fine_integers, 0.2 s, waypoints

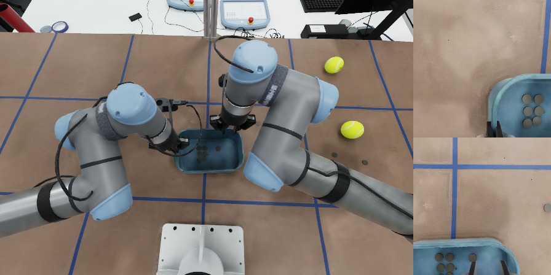R 432 -85 108, 0 0 -100, 3 -100 0, 35. L 372 99 68, 1 -11 -99, 7 -99 11, 7. Camera 199 -14 647, 36 1 -93, 3 -100 0
43203,-8455,10804,31398,543,-45,3507,37227,9884,6833,30333,1037,120,746

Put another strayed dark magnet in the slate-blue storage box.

45942,-11482,13773,31403,307,-45,3454,37227,9892,6841,30335,1036,117,0
